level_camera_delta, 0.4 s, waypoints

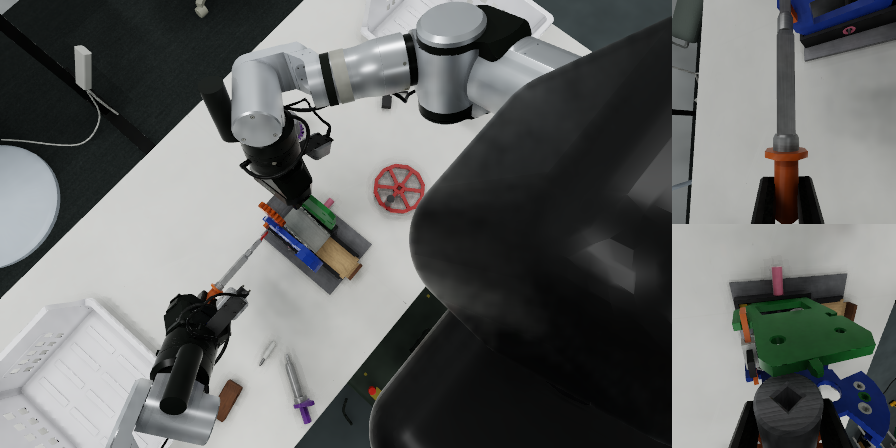R -95 730 197, 8 95 -30, 74 -26 -62, 44. L -255 781 -3, -8 78 62, 66 51 -55, 16. Camera 932, 0 98 19, 100 0 0

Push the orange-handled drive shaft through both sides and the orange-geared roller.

R502503500500500500456 L500500500500500500484
